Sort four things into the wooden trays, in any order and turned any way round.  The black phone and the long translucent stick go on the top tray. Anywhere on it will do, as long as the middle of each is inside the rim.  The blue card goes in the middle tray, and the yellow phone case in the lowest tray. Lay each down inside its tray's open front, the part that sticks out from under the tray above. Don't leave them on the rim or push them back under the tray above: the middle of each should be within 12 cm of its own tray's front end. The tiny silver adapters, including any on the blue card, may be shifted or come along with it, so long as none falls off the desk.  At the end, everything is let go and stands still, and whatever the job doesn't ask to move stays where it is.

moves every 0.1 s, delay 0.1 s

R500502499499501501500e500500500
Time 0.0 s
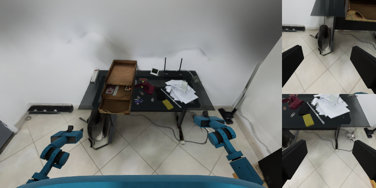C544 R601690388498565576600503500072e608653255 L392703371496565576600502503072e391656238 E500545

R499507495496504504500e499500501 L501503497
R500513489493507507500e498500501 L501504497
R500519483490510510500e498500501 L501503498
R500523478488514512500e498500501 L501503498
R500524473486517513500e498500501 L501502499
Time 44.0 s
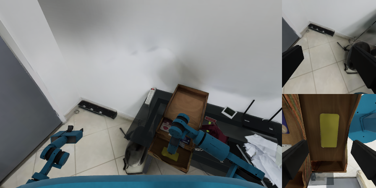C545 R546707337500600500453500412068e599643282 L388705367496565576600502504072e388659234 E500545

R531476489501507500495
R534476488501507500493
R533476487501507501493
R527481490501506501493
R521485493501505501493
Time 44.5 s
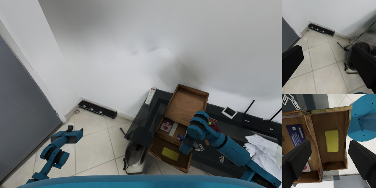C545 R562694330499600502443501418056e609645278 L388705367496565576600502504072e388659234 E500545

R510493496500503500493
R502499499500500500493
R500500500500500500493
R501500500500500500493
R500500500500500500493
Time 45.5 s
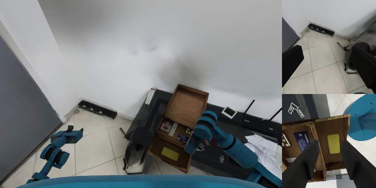C545 R565692329499600502441501420032e612645276 L388705367496565576600502504072e388659234 E500545

R499500500500500500494
hold
hold
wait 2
R503503499500501501500e503501497
R513512497498504503500e509505487
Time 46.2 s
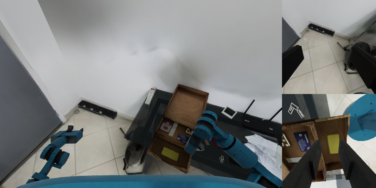C545 R565692329498600502440501420027e614646273 L388705367496565576600502504072e388659234 E500545

R527524493496508506500e516509475
R540533488496512508500e524511462
R556539483496516508500e529511453
R572543477496519507500e533508445
R586544470498520505500e535503439
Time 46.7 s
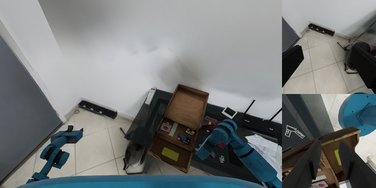C545 R586708324485599499426488434027e624649257 L388705367496565576600502504072e388659234 E500545

R600541463500521502500e536498434
R610535457501521500500e534492435
R615526452502520497500e532486438
R611515450503518494500e529482444
R603507451503515492500e524480451
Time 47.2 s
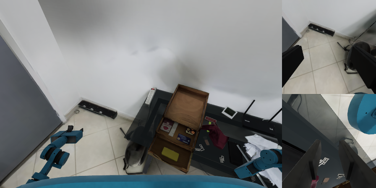C545 R648726302487599509406490469027e642645223 L388705367496565576600502504072e388659234 E500545

R589499456503512492500e519481461
R566495466502508494500e514485472
R538496479501505496500e508491485
R514498493e503496495
R502500498
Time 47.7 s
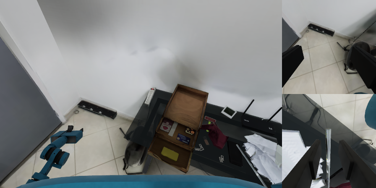C545 R678725287498599514402500482027e649639209 L388705367496565576600502504072e388659234 E500545

hold
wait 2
R500511500e498503504
R502530499e494507509
R502532498e493508510
R500515498e496504505
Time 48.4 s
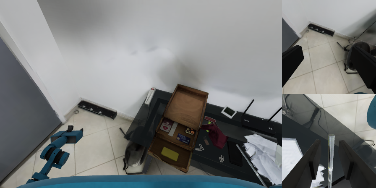C545 R679734287498599514402501482027e648640210 L388705367496565576600502504072e388659234 E500545

R499503500
hold
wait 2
R501500500500500500494
R500500500500500500494
R500500501500500500489
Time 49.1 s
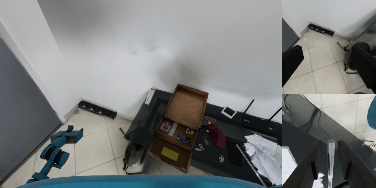C545 R679735286498599514402501482023e647640211 L388705367496565576600502504072e388659234 E500545

R500500500500500500489
R500500500500500500491
R500500500500500500493
R500500500500500500494
R500501500500500500495
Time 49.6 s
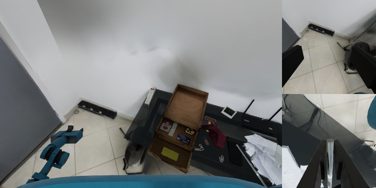C545 R679735287498599514402501482010e647640210 L388705367496565576600502504072e388659234 E500545

R500500500500500500495
R494498499500500500504
R489497498
R487497497
R491496498
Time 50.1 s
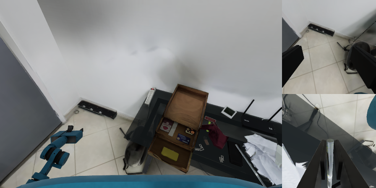C545 R676734286498599514402501481010e646641209 L388705367496565576600502504072e388659234 E500545

R496495499
R497494502
R496494504
R487485514500503500500
R479477524499506500500
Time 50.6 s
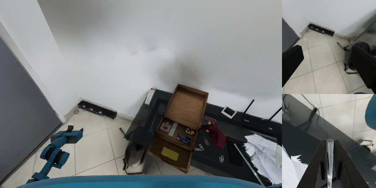C545 R672729288499599514401501484010e645642210 L388705367496565576600502504072e388659234 E500545

R473473531500506501500
R471470535501506500500
R470469535500506500500
R469469536500506501500
R470467537501507500500
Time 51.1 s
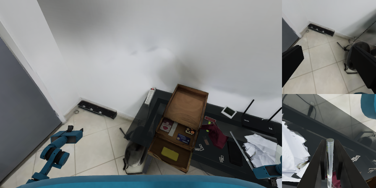C545 R656713305499599512400500497011e641646223 L388705367496565576600502504072e388659234 E500545

R470467537501507500500
R469469536501506500500
R469468536501506500500
R469468536500506500500
R469468537500506500500
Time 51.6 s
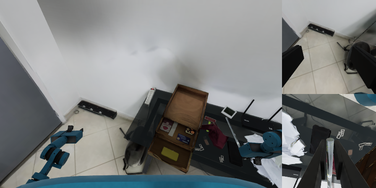C545 R641698321501599512400500509011e634649243 L388705367496565576600502504072e388659234 E500545

R469468537501507501500
R469468536501507501500
R473472531500505500500
R477476526500504500500
R485484517501503500500
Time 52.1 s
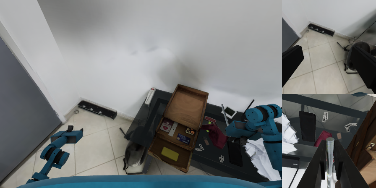C545 R625681340503599511403500522011e624647267 L388705367496565576600502504072e388659234 E500545

R491491511
R496496505
hold
hold
hold
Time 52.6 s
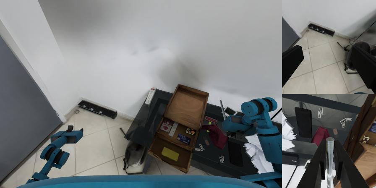C545 R622678343503599512403500523011e621645274 L388705367496565576600502504072e388659234 E500545

R497502504500501501500e498499503
R489505513499503501500e493497510
R479508525499504501500e486494519
R470509535499505502500e480491526
R464510540499507502500e476487531
R461509544499507501500e474484533
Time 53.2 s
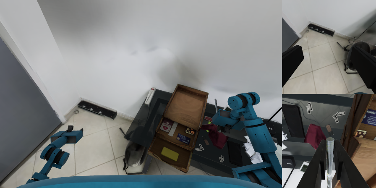C545 R612682355501599511405498531011e615642281 L388705367496565576600502504072e388659234 E500545

R459507543499506500500e472481534
R461505540500507499500e472479532
R465503535500506498500e474480528
R472500529500505498500e478481523
R480499521501504498500e483485516
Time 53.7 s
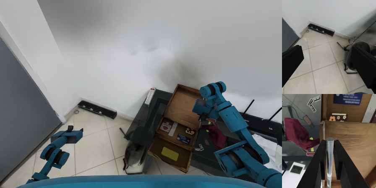C545 R591686377504599509410499545011e601632297 L388705367496565576600502504072e388659234 E500545

R489499512e490492508
R496500504e496497503
hold
hold
hold
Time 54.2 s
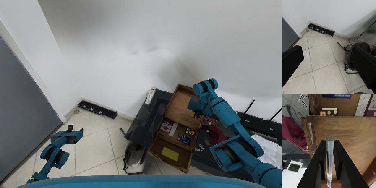C545 R588686380505599510411500546011e597630301 L388705367496565576600502504072e388659234 E500545

hold
R499512501e499502499
R499540501e497506495
R500559499e495508492
R501548496e495506494
R501521496e498503497
R500504498
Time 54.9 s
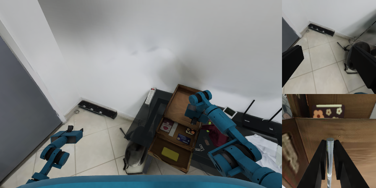C545 R588706380505599510411500546010e595632298 L388705367496565576600502504072e388659234 E500545

hold
hold
hold
R500500500500501500521
R500500500500501500521
R500500500500500500511
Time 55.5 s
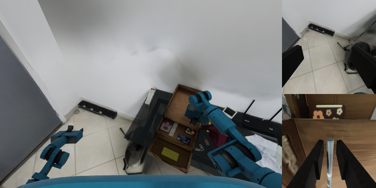C545 R588706380505599510411500546031e595632298 L388705367496565576600502504072e388659234 E500545

hold
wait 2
R500491500
R500483500
R501471501
R501461501
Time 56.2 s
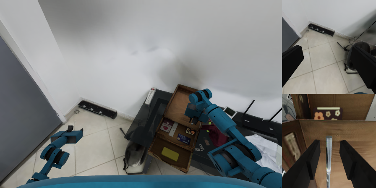C545 R588698380506599510411501546031e596632299 L388705367496565576600502504072e388659234 E500545

R504472500
R506485500
R521481496501499500500
R535474493502498499500
R533477495
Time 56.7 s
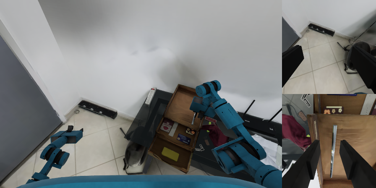C545 R596684378506599512411500545031e601631299 L388705367496565576600502504072e388659234 E500545

R526482495501499500500
R515490497
R505497500
hold
hold
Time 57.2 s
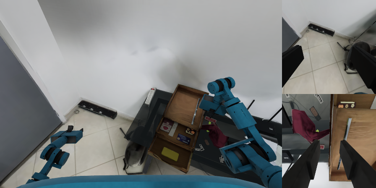C545 R604679377506599513410500544031e608631297 L388705367496565576600502504072e388659234 E500545

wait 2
R506506500e503503497
R522522500501499501500e512507491
R543540499502498502500e523511483
R563553494502497501500e531513477
R579560487503497500500e536513471
R588559480504498498500e537511468
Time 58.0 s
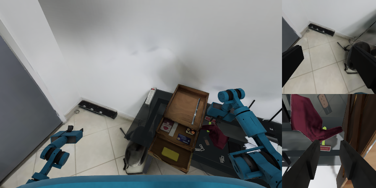C545 R629701376503598518408496538031e619636289 L388705367496565576600502504072e388659234 E500545

R591554473504498496500e536508468
R583544470503498496500e531505471
R567533472502499496500e524503477
R542518480501500497500e515502485
R516506492e506501493
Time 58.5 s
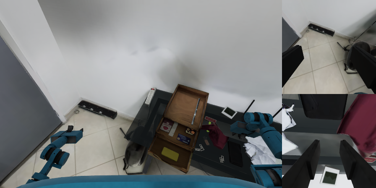C545 R668722363509597524406500535031e634639276 L388705367496565576600502503072e388659234 E500545

R502501498
hold
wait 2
R500506500
R500512500
R500514500
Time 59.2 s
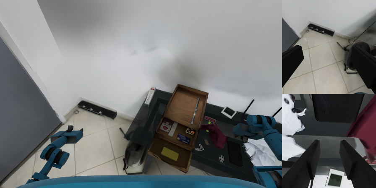C545 R668724363509597524406500535031e634639275 L388705367496565576600502504072e388659234 E500545

R500514500
R499513500
R499513500
R499514500
R500514500
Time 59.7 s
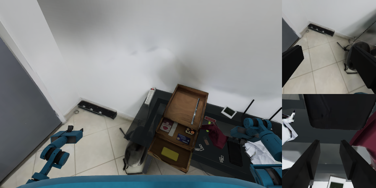C545 R668732363509597524406500535031e633638277 L388705367496565576600502504072e388659234 E500545

R499507500
R499503497
R499502497
R497502492
R495501488
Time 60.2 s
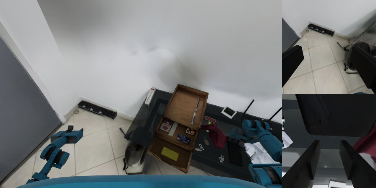C545 R667734362509597525406500534031e632639276 L388705367496565576600502504072e388659234 E500545

R495500487
R496501486
R496500487
R495501486
R495501486
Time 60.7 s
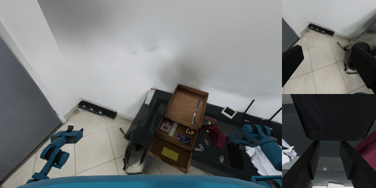C545 R664734355509597525406500534031e632644267 L388705367496565576600502504072e388659234 E500545

R495501486
R497501491
R497501492
R496500489
R496501486
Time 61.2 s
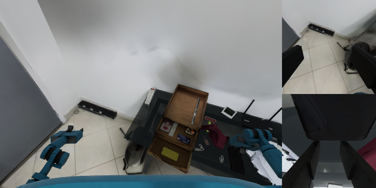C545 R662734349509597525406500534031e632646260 L388705367496565576600502504072e388659234 E500545

R495501486
R495501486
R495500487
R495500487
R496501487
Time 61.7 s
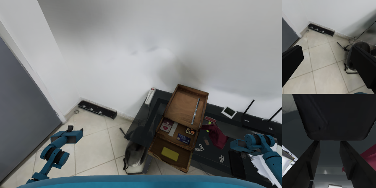C545 R660734342509597525406500534031e632649252 L388705367496565576600502504072e388659234 E500545

R496501486
R495500487
R495501487
R495501486
R495500486
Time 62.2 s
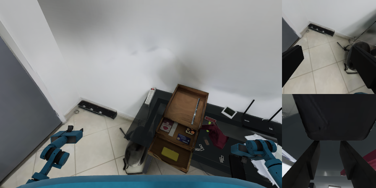C545 R657734335509597525406500534031e631650244 L388705367496565576600502504072e388659234 E500545

R495501486
R495501487
R495500487
R497500491
R497501491
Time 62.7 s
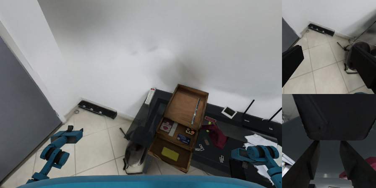C545 R655734329509597524406500534031e631652237 L388705367496565576600502504072e388659234 E500545

R495501488
R495501487
R495500487
R497500491
R499494496
